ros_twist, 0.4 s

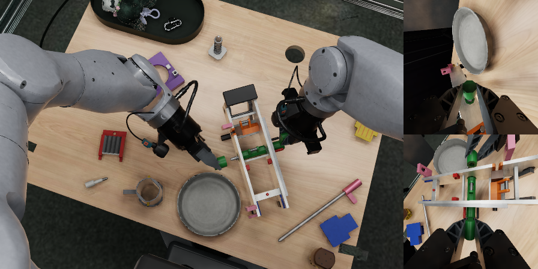R 379 -61 86, -27 17 -95, 81 57 -13, 10. L 294 55 59, -29 -82 -49, 46 33 -83, 24. Camera 93 23 937, 27 9 -96, 33 -95 0

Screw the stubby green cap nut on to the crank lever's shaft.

right_twist: {linear: {x: -0.004, y: 0.003, z: -0.002}, angular: {x: 0.00, y: 0.00, z: 0.00}}
right_gripper: {position: 0.000}
left_twist: {linear: {x: 0.000, y: 0.000, z: 0.000}, angular: {x: 0.00, y: 0.00, z: 0.00}}
left_gripper: {position: 0.000}
